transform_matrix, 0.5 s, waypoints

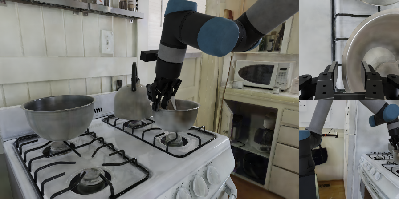R 646 -166 156, 27 -17 -95, -32 -94 7, 32. Camera 392 366 315, 47 -85 -23, -88 -48 0
matrix: 0.908 -0.322 0.268 0.646 -0.286 -0.944 -0.166 -0.166 0.307 0.074 -0.949 0.156; gripper: 0.032

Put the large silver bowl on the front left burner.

matrix: 0.906 -0.323 0.272 0.644 -0.286 -0.944 -0.166 -0.163 0.311 0.073 -0.948 0.181
